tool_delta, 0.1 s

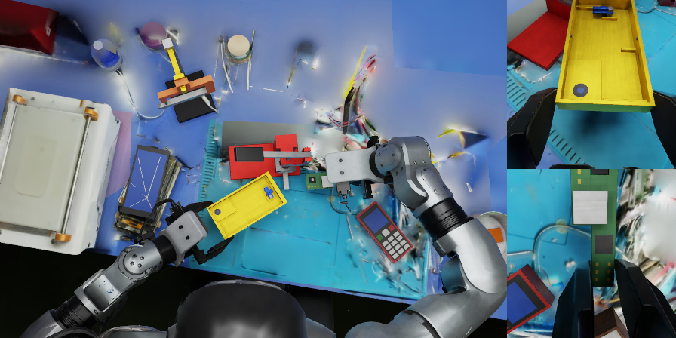R 185 813 103, -28 96 -5, -7 3 100, 16. L -60 806 13, 75 52 41, 52 -8 -85, 68. Camera 873, 1 99 14, 100 -1 0

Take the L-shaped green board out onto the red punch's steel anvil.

R500500500500500500484 L511485487502503500484
